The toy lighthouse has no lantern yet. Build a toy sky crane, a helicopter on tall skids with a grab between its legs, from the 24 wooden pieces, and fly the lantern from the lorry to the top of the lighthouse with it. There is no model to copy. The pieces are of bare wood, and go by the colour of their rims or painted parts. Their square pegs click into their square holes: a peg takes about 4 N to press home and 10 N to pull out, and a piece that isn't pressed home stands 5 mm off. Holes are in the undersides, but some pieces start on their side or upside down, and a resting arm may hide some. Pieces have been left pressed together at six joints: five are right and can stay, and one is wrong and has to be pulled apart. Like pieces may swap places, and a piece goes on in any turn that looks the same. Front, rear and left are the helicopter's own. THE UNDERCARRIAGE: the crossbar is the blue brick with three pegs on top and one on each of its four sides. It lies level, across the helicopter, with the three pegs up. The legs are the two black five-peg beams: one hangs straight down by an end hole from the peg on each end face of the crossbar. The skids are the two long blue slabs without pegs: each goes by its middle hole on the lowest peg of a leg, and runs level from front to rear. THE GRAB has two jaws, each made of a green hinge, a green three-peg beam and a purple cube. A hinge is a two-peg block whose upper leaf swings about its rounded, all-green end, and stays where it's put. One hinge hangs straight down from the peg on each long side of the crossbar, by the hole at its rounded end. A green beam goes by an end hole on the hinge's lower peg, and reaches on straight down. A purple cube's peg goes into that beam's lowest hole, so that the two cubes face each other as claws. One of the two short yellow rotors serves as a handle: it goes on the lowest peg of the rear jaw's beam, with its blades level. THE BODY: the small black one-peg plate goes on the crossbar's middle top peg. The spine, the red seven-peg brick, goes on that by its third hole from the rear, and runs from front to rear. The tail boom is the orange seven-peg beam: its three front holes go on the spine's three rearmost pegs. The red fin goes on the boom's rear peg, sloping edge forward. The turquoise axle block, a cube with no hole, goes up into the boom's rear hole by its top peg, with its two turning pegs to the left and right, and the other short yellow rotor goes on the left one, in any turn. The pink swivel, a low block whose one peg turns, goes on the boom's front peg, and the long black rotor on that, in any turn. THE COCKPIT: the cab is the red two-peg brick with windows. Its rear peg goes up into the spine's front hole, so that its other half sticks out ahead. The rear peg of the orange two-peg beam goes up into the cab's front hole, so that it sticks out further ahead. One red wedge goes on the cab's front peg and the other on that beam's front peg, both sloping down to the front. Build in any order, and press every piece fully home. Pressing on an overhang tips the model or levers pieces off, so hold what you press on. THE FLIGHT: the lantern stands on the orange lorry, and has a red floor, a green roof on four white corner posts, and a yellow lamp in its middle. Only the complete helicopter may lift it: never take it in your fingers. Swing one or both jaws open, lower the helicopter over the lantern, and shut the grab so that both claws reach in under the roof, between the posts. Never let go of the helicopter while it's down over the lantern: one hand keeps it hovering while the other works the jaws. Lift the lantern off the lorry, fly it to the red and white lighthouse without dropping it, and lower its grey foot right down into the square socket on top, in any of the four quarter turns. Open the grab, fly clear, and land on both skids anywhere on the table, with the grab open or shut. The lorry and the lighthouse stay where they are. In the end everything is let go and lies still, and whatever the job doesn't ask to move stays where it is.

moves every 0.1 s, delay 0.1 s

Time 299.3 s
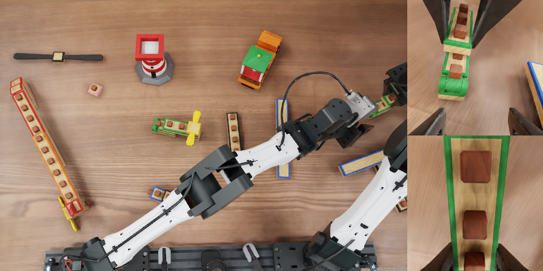C571 R626710347500600498542498409031 L609708329587537531540479411049

R498502499 L501498500
R498501499 L501498500
R499501500 L501498500
L501498500
L501498501
L500498501
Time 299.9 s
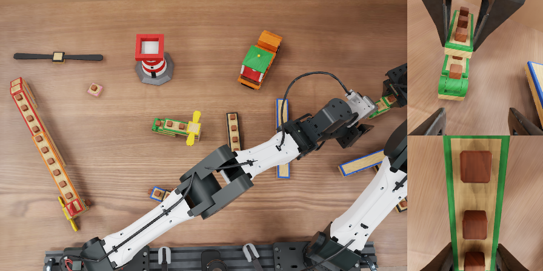C571 R626710347498600497542498409030 L609708329587537531540479411049

L501498500
hold
hold
hold
hold
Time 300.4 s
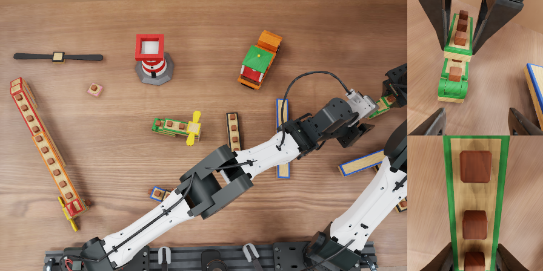C571 R625710347498600497542498409030 L609707330588537531540479411049

hold
hold
R501501500
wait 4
R500502499
R501502499
R500501498
hold
hold
